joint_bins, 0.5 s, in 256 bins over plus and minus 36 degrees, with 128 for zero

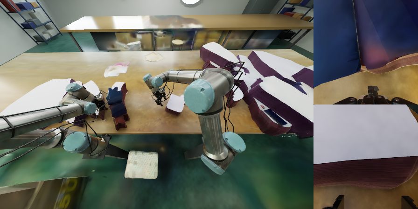R joints 127 -53 81 -87 -104 -22, 404 -85 54, -26 -50 -83, -89 46 0, 85. L joints 76 -105 147 -138 -102 -117, 321 471 75, 6 -22 -97, -98 -22 -1, 1. Camera -118 -18 777, 57 1 -82, 0 -100 -1

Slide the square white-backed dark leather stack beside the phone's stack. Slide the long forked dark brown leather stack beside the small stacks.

126 127 143 114 127 126 246 118 136 131 115 129 117 0
